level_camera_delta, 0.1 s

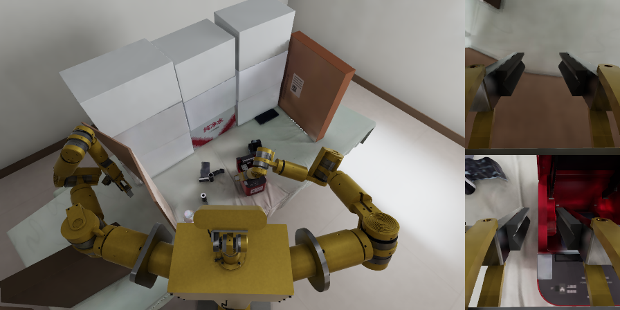R 37 1172 659, -16 88 44, 94 0 34, 35. L -496 1001 488, 4 100 -9, -81 8 59, 45. Camera 1255, -1 83 56, 100 1 0

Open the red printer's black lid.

R500497500500500500502 L500500500500500500501
